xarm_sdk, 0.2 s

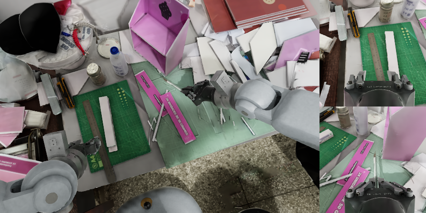R 495 -306 50, 56 36 -75, 56 -83 2, 8. L 431 60 79, 46 -7 -89, -15 -99 0, 56. Camera 243 -123 766, 29 -11 -95, -34 -94 0
right.set_servo_cartesian([495.2, -306.5, 50.5, 178.7, -41.7, 34.7])
right.set_gripper_position(67)
left.set_servo_cartesian([430.8, 59.9, 78.6, -179.9, -27.7, -8.8])
left.set_gripper_position(463)

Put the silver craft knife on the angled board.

right.set_servo_cartesian([498.7, -234.0, 52.3, 180.2, -41.9, 32.1])
right.set_gripper_position(0)
left.set_servo_cartesian([406.6, 114.9, 95.3, -180.2, -30.7, -10.5])
left.set_gripper_position(600)
